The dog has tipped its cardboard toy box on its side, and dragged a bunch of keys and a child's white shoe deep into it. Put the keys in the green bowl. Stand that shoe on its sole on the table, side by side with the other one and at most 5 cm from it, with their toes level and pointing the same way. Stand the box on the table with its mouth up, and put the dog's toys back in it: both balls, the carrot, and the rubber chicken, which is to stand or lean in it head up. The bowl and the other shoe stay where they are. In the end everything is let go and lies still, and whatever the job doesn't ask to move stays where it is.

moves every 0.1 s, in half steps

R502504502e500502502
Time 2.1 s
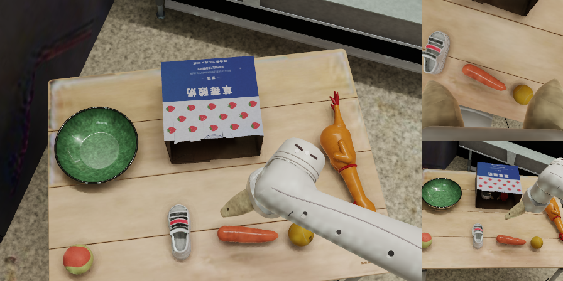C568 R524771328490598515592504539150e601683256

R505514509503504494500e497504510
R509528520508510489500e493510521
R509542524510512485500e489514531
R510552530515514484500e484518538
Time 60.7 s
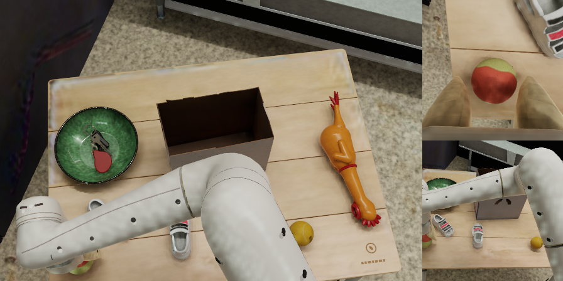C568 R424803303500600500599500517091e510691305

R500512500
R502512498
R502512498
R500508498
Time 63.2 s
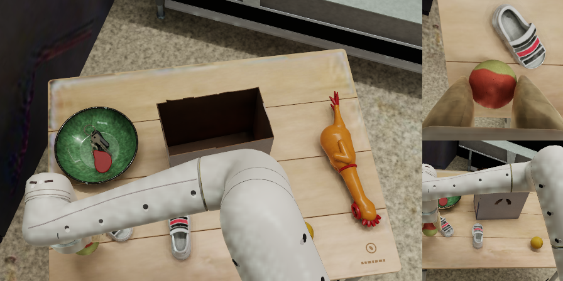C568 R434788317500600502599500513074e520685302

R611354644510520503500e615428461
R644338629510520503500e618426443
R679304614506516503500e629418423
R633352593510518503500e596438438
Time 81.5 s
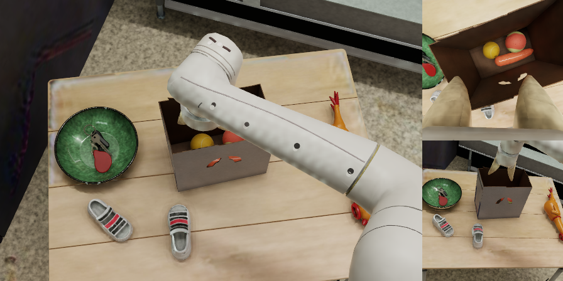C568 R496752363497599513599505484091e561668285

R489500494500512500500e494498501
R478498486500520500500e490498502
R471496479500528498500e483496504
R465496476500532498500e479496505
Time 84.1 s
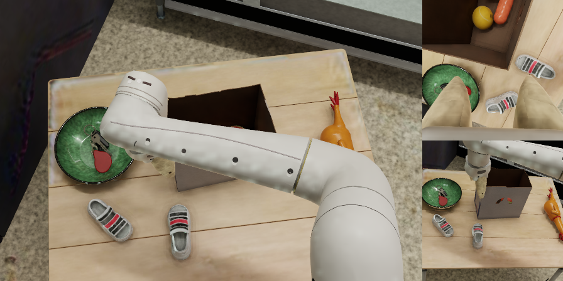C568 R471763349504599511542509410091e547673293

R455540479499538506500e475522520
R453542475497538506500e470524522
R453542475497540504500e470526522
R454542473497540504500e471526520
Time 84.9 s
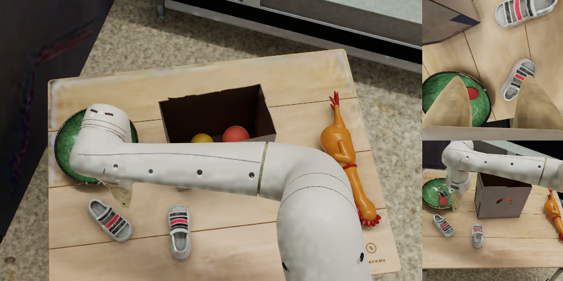C568 R453779339503600506480506402091e536682300

R458538467495536503500e474524514
R462536470495536503500e474524514
R462534470497534504500e476522512
R466530471498532502500e478520511
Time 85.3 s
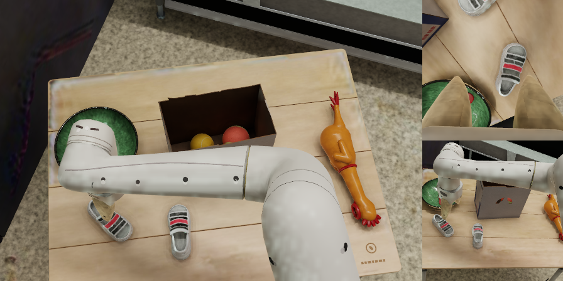C568 R446786334502600503453504412091e532686303

R470528471496528501500e478520511
R472526473496524501500e480518509
R475522476498522502500e485516508
R479520479498518502500e487514506
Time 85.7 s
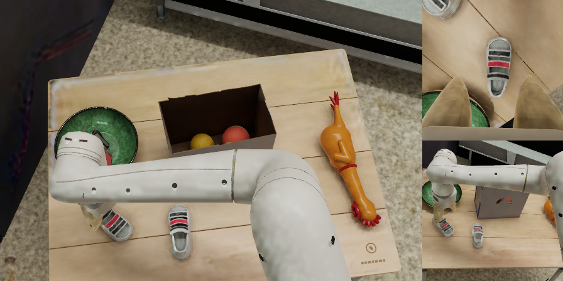C568 R441791329501600501437502422091e528689304

R484516483498514502500e489510504
R488512488498510502500e491508503
R493506493500506500500e495506503
R497504495e498504502
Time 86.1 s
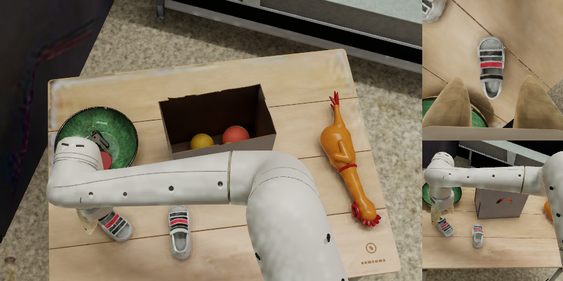C568 R439792327501600501432501426091e527691305

R499502496
hold
hold
hold
R498512500498500500489
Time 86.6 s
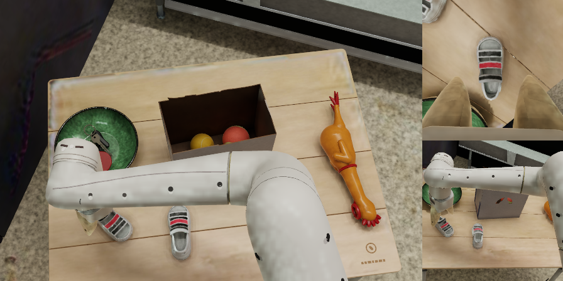C568 R439793327501600500432501426089e526691305

R500522500498500500489
R500528500500500500494
R502528502
R502528500
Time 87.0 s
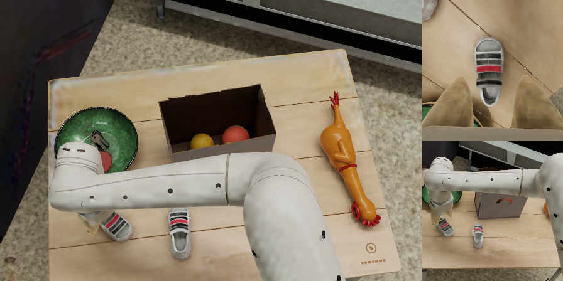C568 R439798326501600500432500426081e526694306

R502526500
R502522500
R502520502e494500501
R502518502e494500501
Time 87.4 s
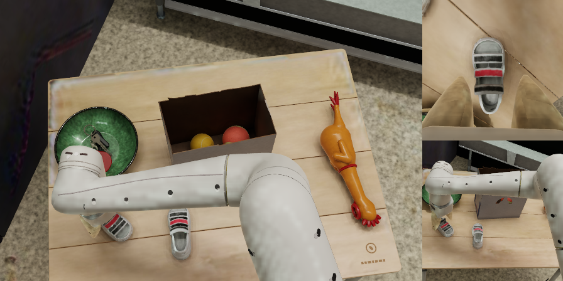C568 R439802326501600500432500426081e525695307

R502516500
R500514500
R502516500
R502514502
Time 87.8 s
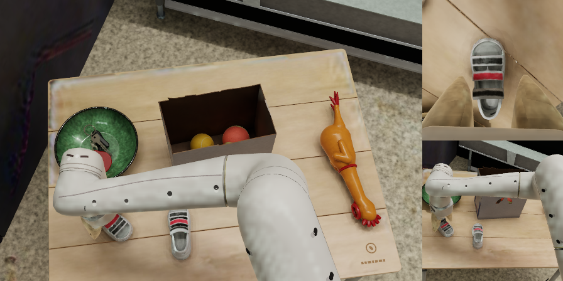C568 R439805326501600500432500426081e524696307

R502510502
R500508502
R500508502
R502510502
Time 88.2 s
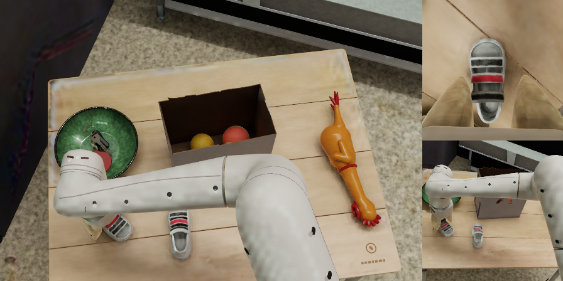C568 R439806326501600500432500426081e524697307

R502512502
R502508502
R502504502500500500460
R502502502500500500460
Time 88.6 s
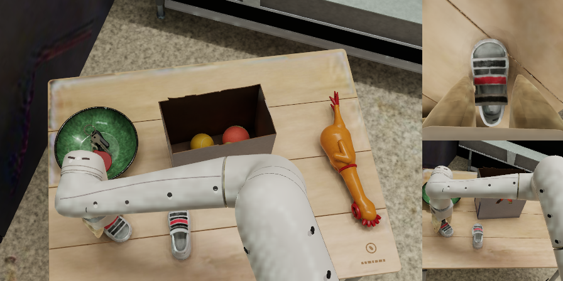C568 R439807326501600500432501426062e524698308

R500502500500500500460
R500502500500500500460
R500502500500500500460
R500502500500500500460
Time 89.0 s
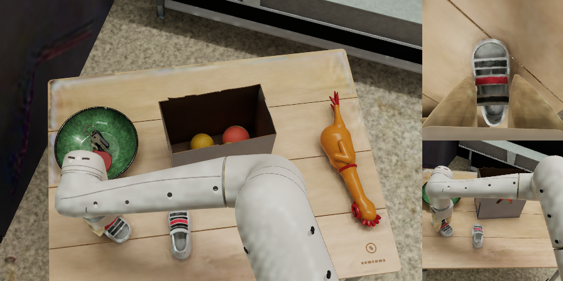C568 R439807327501600500432501426058e524698308

R500492500
R500482500
R500484500
R500490502
R500494500
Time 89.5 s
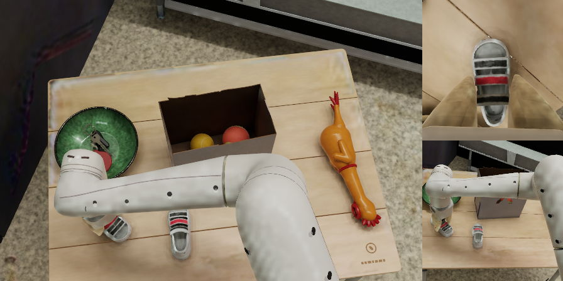C568 R439806327501600500432501426058e524697307

R500494500
R500496500
hold
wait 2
R504490501500488500490
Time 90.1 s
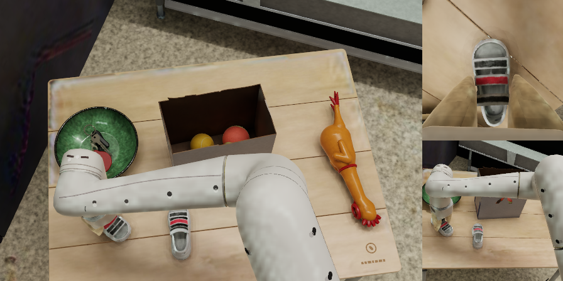C568 R439805326501600500434501425058e524696307

R506482499500474500490
R507482497500466500490
R507488497500464500490
R509492497500464500490
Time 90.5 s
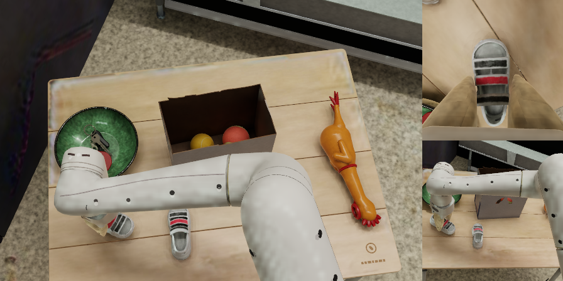C568 R440802326501600500455501411058e526694306

R511492496500464500490
R511494496500464500490
R511494496500464500490
R511496496500464500490
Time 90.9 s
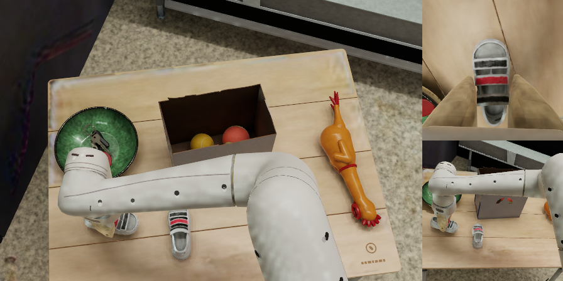C568 R443801325501600500482501402058e528693306

R511496496500462500490
R511496496500462500490
R511496496500464500490
R511498496500464500490
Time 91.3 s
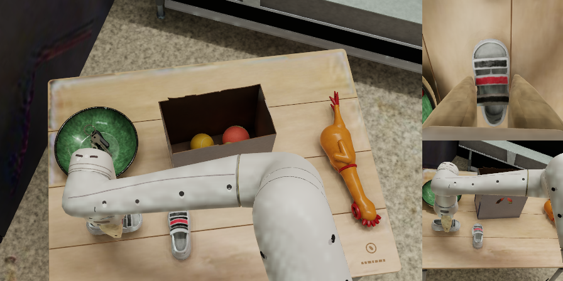C568 R445800324501600501510500401058e530692305

R511498496500464500490
R511498496500464502490
R511498496500464502490
R513498496500464500490
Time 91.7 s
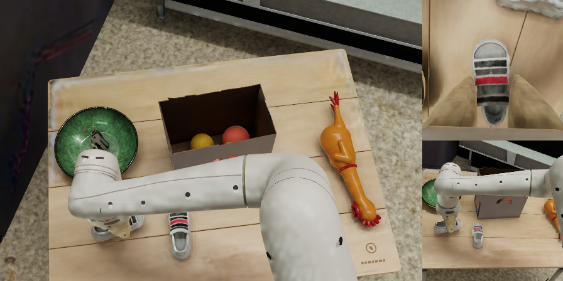C568 R447800323500600500538500407058e532691304

R511498496500462500490
R511500496500462500490
R511500496500464500490
R511500496500464500490
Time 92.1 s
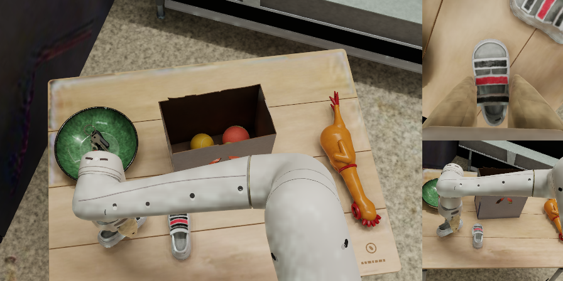C568 R449799323501600501563500422058e534690304

R511500496500464500490
R511500496500464500490
R509500495500464502490
R509502495500464502490
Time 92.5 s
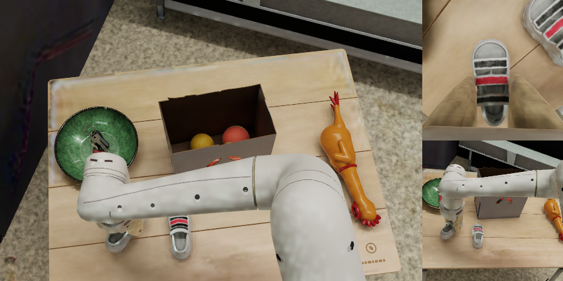C568 R452799322500600500582500443058e536689303

R511502496500464500490
R511502496500462500490
R511502496500462500490
R511502496500464500490
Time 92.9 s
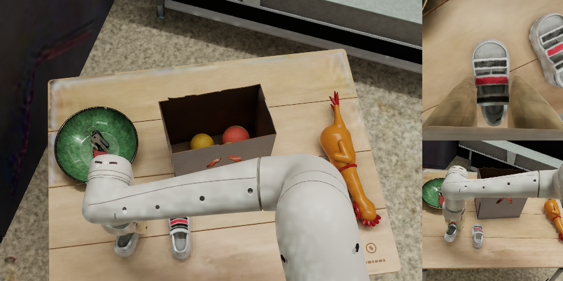C568 R454800321500600500595500469058e538688303

R511502496500464500490
R511502496500464500490
R511504496500464502490
R511504496500462502490
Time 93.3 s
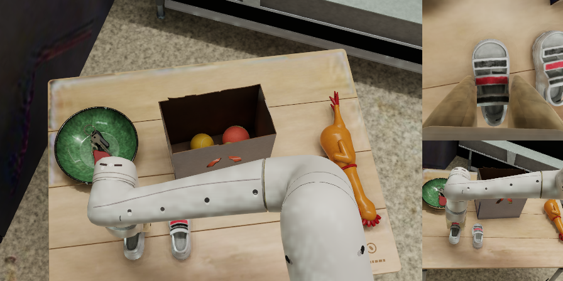C568 R456800320500600500600500497058e539688302

R511506496500464500490
R509510495502480500490
R511514496
R510516498
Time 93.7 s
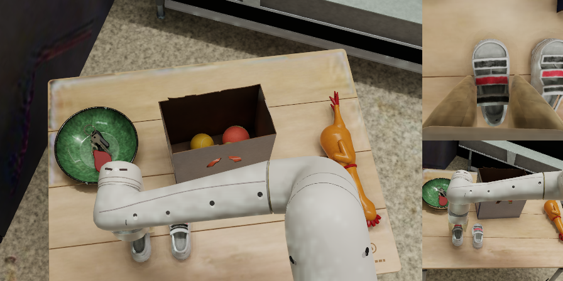C568 R458802319500600501600500509058e541688302

R509516497
R509516497
R509514497
R508512499
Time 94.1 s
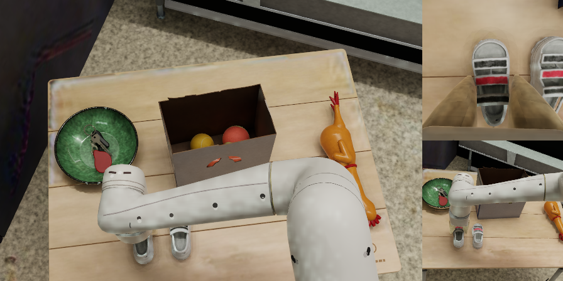C568 R459804318499600501600500509058e542689302

R506512501
R504512501
R502514500
R502514502
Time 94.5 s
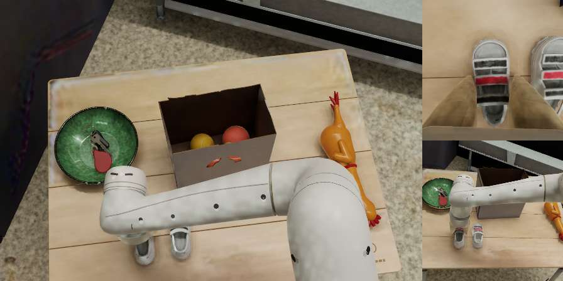C568 R460806318499600501600501509058e542690302

R502512502
R500508500500498500514
R500506500500498500510
R502504502500500500508
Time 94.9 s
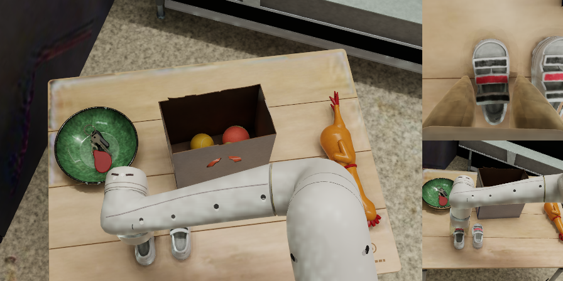C568 R460807318499600500599501510068e542690302

R502504502
R500504502
R500504500
R500490500
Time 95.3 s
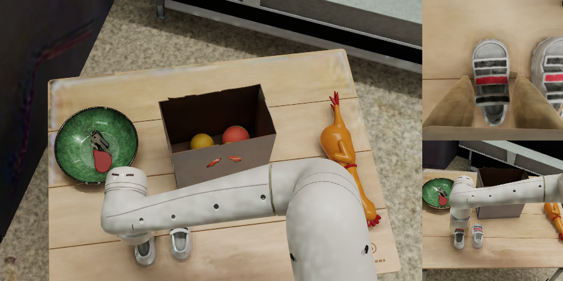C568 R460807318499600500600501510068e542690302

R500476500
R500480500
R500492500
R500498500
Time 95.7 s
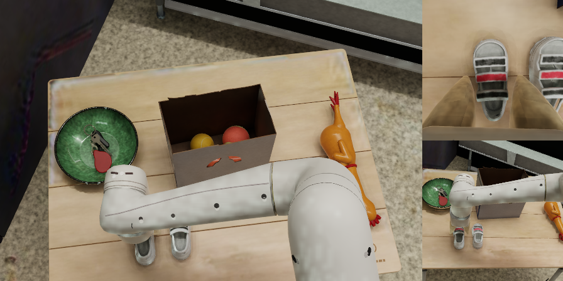C568 R460805318499600501600500510068e542688301

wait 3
R500472502e501482492
R500424502e506448477
R499412504e507440471
R497450504e503466482
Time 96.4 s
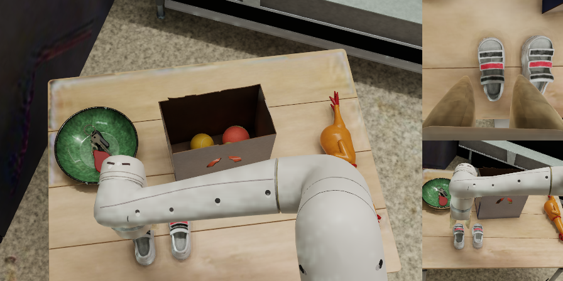C568 R460793318499600500600501510068e543681298

R500488502
hold
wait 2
R513502506e510500498
R547504523500496502500e542502488
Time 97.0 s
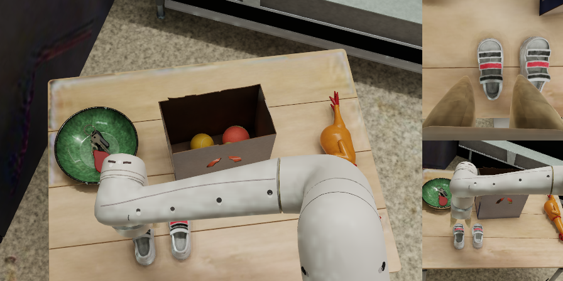C568 R462792319499600500599501511068e547680296

R595504543499494504500e585504475
R637506555501494506500e620506458
R666506556501494508500e639508440
R683506548503494509500e645508425
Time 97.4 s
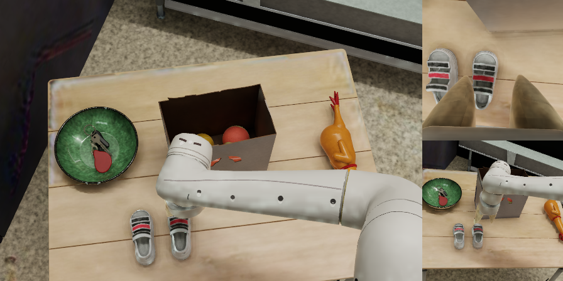C568 R490793329494600501598505520068e568681288

R681506534505494509500e636508416
R665506521505496509500e616506415
R630506508505498505500e588506428
R583504501e552504453
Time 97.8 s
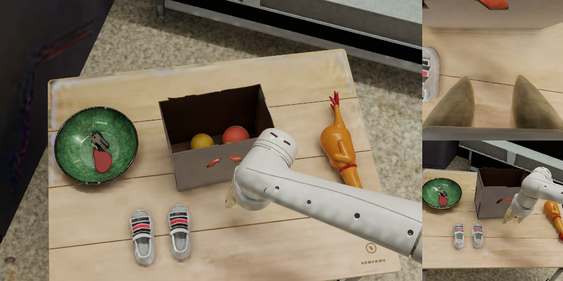C568 R520793333490599504597509524068e589682273

R531502499e521502481
hold
hold
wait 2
R515500506502498502500e512502490
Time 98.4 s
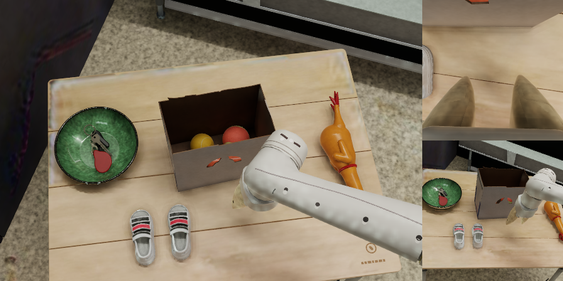C568 R522794333489599504597509524068e592683270

R558500519508498503500e533506467
R614498534514498504500e560508436
R664496537519500505500e579510409
R701494533522502501500e584510387
